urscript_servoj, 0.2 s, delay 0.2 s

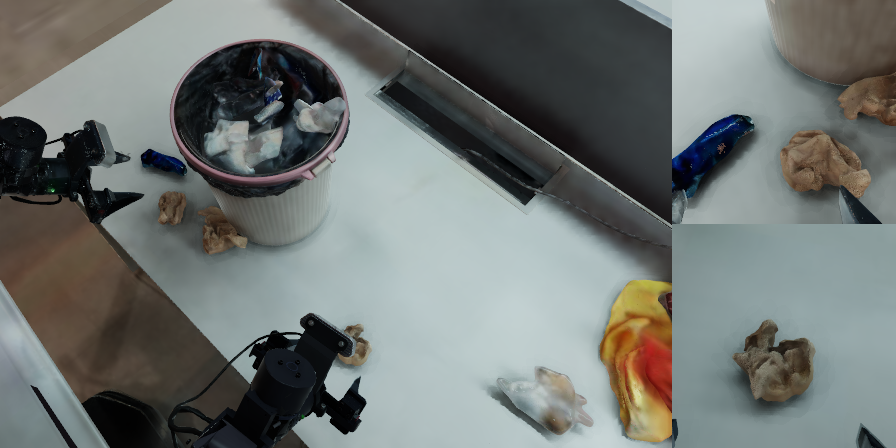R joints 10 84 43 -2 0 0, 393 -229 77, 70 13 -70, 18 -98 0, 87. L joints -13 72 30 8 1 5, 349 225 90, 78 -19 -59, -27 -96 -5, 74. Camera 269 -379 866, 32 35 -88, 74 -67 0
servoj([0.1672, 1.4590, 0.7592, -0.0323, 0.0027, 0.0062]) # right
rq_move(3) # right
servoj([-0.2279, 1.2614, 0.5241, 0.1346, 0.0164, 0.0948]) # left
rq_move(39) # left

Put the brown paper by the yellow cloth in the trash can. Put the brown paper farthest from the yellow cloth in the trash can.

servoj([0.1676, 1.4570, 0.7509, -0.0293, 0.0075, 0.0068]) # right
rq_move(0) # right
servoj([-0.3583, 1.2738, 0.5770, -0.0627, -0.0273, 0.0130]) # left
rq_move(0) # left
